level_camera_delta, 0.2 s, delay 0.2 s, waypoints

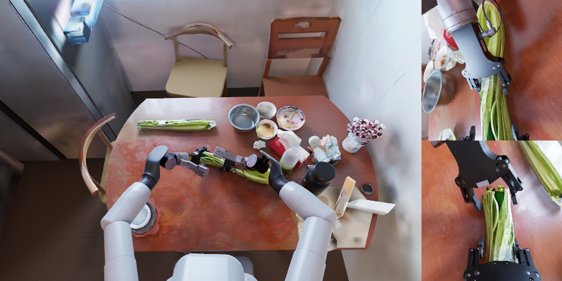R 31 1195 546, -58 72 37, 33 -21 92, 54. L -54 1180 565, 63 69 36, -27 63 -73, 70. Camera 1241, -2 87 49, 100 2 0

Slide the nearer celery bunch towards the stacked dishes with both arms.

R501500500499501500460 L508512506500500500501
